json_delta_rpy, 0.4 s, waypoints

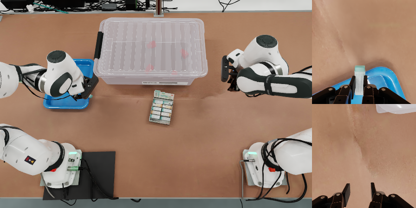R 347 -359 152, 0 0 -100, 99 -13 0, 42. L 331 418 84, -3 2 -100, -91 42 3, 18. Camera -82 21 1040, 35 1 -94, 0 -100 -1

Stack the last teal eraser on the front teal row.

{"right": {"position": {"x": -0.1, "y": 0.0, "z": 0.0}, "rotation": {"roll": 0.0, "pitch": 0.0, "yaw": -0.1}}, "left": {"position": {"x": -99.2, "y": -144.3, "z": 11.8}, "rotation": {"roll": -0.9, "pitch": -1.4, "yaw": 3.7}, "grip": 0.00}}
